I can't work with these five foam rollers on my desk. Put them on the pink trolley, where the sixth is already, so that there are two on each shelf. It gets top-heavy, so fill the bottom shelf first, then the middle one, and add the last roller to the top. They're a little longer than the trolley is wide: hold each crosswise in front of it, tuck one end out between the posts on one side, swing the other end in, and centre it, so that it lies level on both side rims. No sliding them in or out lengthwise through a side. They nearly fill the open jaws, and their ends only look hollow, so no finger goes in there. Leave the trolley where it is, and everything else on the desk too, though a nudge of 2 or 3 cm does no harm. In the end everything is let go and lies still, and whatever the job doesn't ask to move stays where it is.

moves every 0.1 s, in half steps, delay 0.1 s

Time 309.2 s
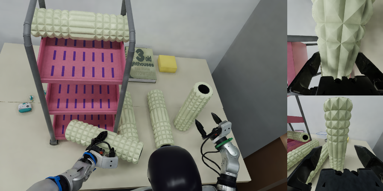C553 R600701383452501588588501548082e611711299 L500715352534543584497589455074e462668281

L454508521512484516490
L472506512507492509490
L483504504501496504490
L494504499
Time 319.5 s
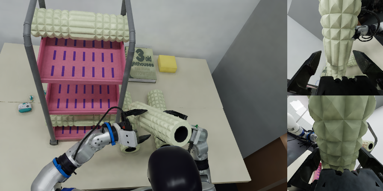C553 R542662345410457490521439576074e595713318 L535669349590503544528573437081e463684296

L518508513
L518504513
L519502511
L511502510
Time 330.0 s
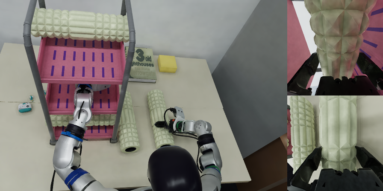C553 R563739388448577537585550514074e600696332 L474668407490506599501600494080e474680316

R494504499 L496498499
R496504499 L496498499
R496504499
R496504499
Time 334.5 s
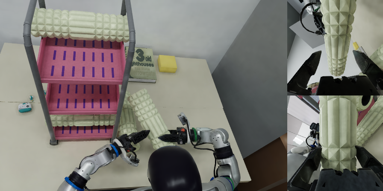C553 R551701355403525500519577561074e614694320 L537697356579498561476591534080e474709291

hold
L514502512500500498500
L529504525499500496500
L537508536
L533508533
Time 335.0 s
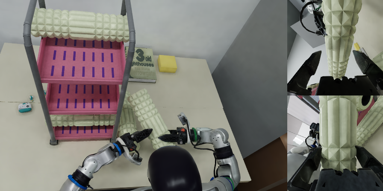C553 R551701355403525500519577561074e614694320 L540696358580496560479592534080e477710293

L523508524
L517504519
L516502517502500500500
L518500517
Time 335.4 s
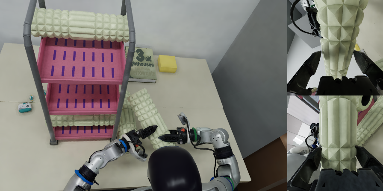C553 R551701355403525500519577561074e614694320 L545697362580497560479592533080e480712298

L510500512
L511498510
L511498510
L514496512
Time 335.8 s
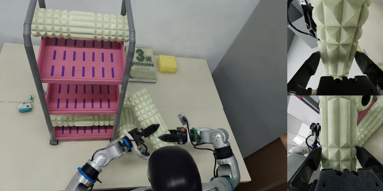C553 R551701355403525500519577561074e614694320 L547697364580496560479592533080e482712300

L514498514
L511498510
L505500507502498502460
L501498504502500502460
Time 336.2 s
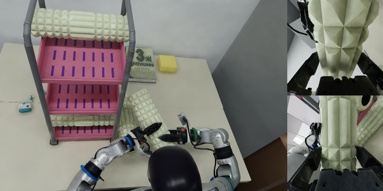C553 R551701355403525500519577561074e614694320 L549697365580496560480592533078e484712302

L501498504502500502460
L502498502502500502460
L502498502502500502460
L502500502502500502460
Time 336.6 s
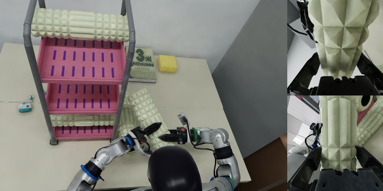C553 R551701355403524500519577561074e614694320 L549697365580496560479592534074e484712302

R500500498498500500514
R500502498498500500508
R501502496498498500506
L498496500
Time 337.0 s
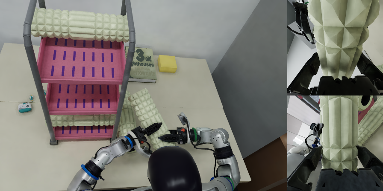C553 R551701355403525500519577561081e614694320 L549698365580497560478592534074e484712303

L498496500
L498496500
R514496500 L498496500
R526494500
R546490501
R560488503 L495502505
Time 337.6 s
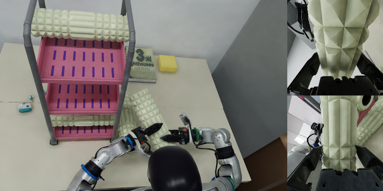C553 R552700354403524498518577561081e615693320 L550697365581496559479591535074e484712303

R574490519501510490500 L495502505
R581496537505516482500 L497500504
R567522569502528472500 L510478471514500490490
R547538592499534467500 L521462442526500486490
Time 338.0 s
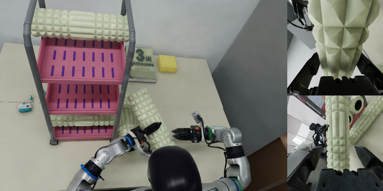C553 R565697358404527503524575561082e618687319 L549698366579498561477591533074e484713301

R515558603493540465500 L520436406540500478490
R499578603488542460500 L520418384549500473490
R478578590486540461500 L497412382549494469490
R470576580485536463500 L478406392547488467490
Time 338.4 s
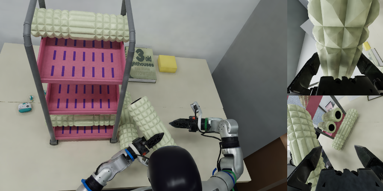C553 R564704374412543521547570553082e612687326 L550690352576476561486586550074e486717290

R461566561486532470500 L445410421540480464490
R458552550490528474500 L426412442534478461490
R458542534489526476500e459512520 L403424485520476459490
R453534527491522478500e461510518 L390434516508476459490
